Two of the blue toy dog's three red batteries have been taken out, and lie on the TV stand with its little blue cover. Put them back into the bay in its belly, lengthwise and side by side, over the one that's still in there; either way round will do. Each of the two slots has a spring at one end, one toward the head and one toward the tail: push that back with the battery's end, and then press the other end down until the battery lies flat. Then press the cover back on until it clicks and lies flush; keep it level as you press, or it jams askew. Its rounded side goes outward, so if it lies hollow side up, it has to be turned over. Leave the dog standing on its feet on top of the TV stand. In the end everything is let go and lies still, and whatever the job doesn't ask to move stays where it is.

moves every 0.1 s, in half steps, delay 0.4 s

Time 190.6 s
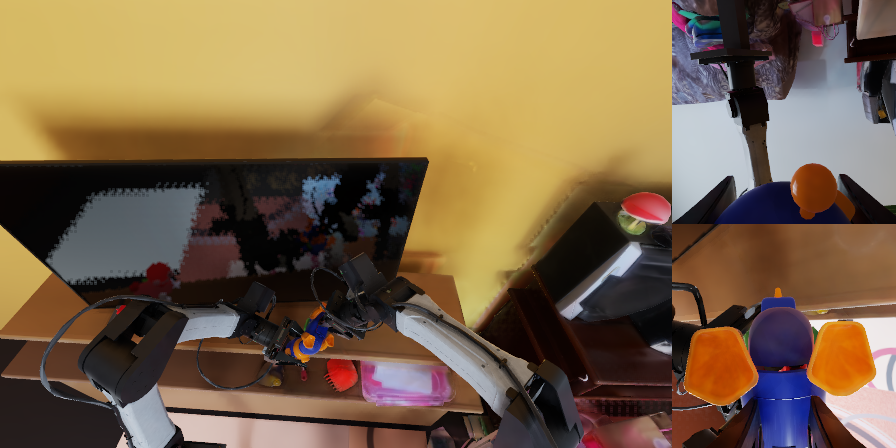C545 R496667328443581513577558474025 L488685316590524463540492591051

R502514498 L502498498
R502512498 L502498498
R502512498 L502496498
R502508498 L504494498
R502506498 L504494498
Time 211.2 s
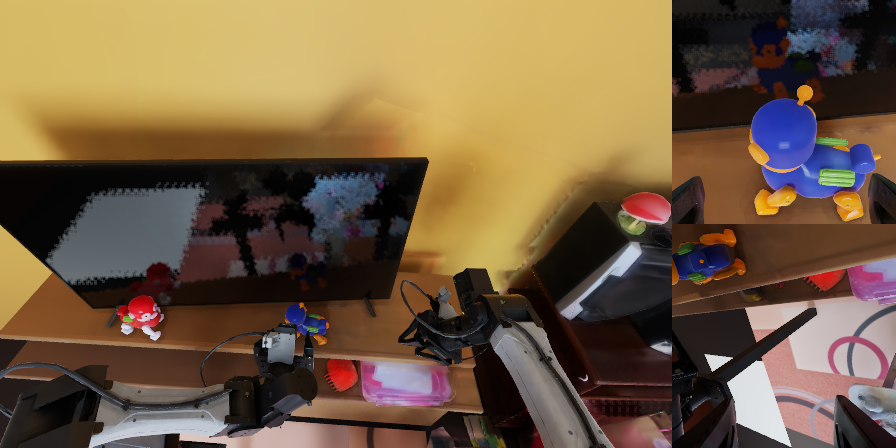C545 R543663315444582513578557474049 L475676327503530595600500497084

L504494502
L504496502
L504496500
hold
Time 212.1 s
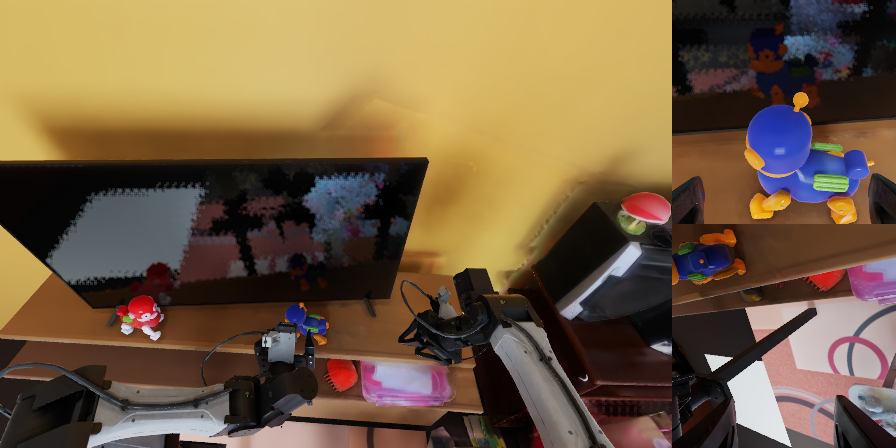C545 R543663315444582513578557474049 L476674327503529596600498497084

hold
hold
hold
hold
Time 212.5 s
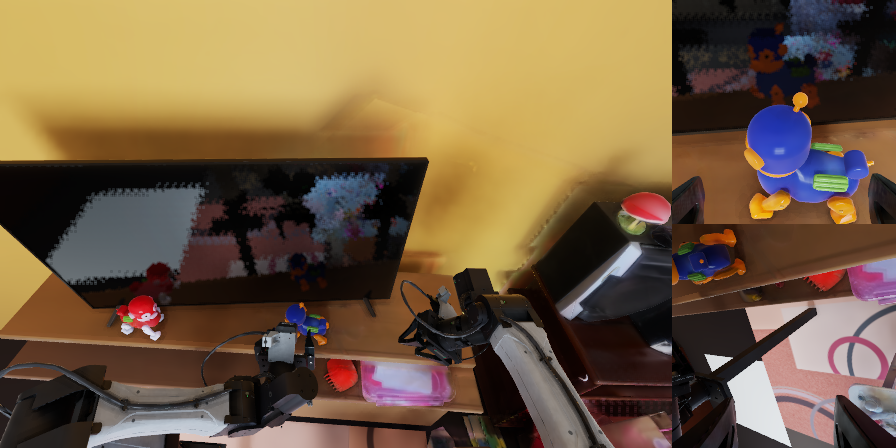C545 R543663315444582513578557474049 L476674327503529596600498497084

hold
hold
hold
hold
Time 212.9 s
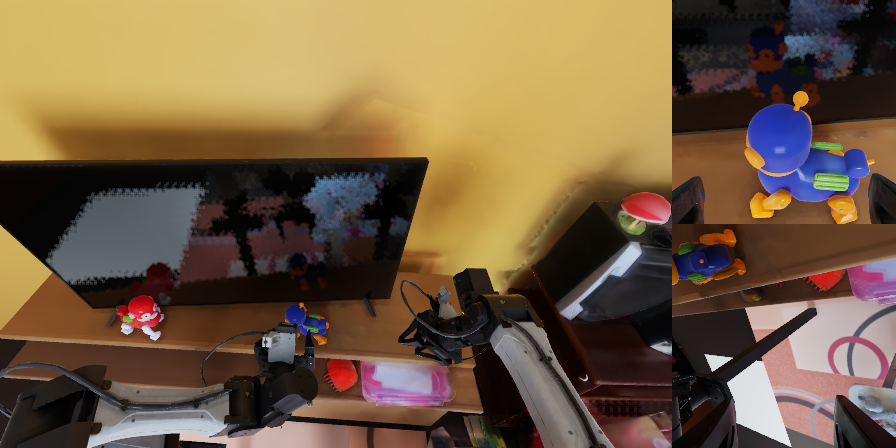C545 R543663315444582513578557474049 L476675327503529596600498497084

done
